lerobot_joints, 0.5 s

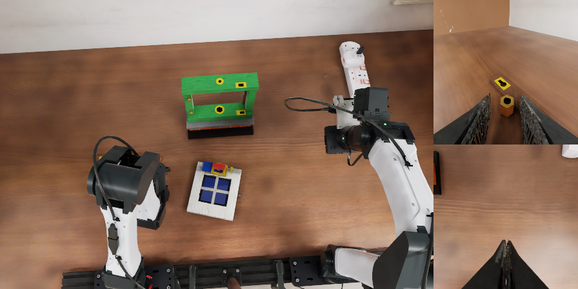R joints -9 82 59 -47 -3 -9, 316 -287 142, 35 1 -94, 2 -100 0, 0. L joints -16 129 19 79 -62 -26, 320 318 26, 62 75 -25, 77 -64 -1, 36. Camera 27 34 909, 36 -2 -93, -6 -100 -1
{"right_j1.pos": -9.2, "right_j2.pos": 81.9, "right_j3.pos": 59.1, "right_j4.pos": -47.2, "right_j5.pos": -3.4, "right_j6.pos": -8.8, "right_grip.pos": 0, "left_j1.pos": -16.1, "left_j2.pos": 128.8, "left_j3.pos": 19.2, "left_j4.pos": 79.3, "left_j5.pos": -61.9, "left_j6.pos": -25.8, "left_grip.pos": 39}

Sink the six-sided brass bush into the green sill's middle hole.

{"right_j1.pos": -9.2, "right_j2.pos": 81.9, "right_j3.pos": 59.1, "right_j4.pos": -47.2, "right_j5.pos": -3.4, "right_j6.pos": -8.8, "right_grip.pos": 0, "left_j1.pos": -16.1, "left_j2.pos": 128.8, "left_j3.pos": 19.4, "left_j4.pos": 79.3, "left_j5.pos": -61.8, "left_j6.pos": -25.8, "left_grip.pos": 22}
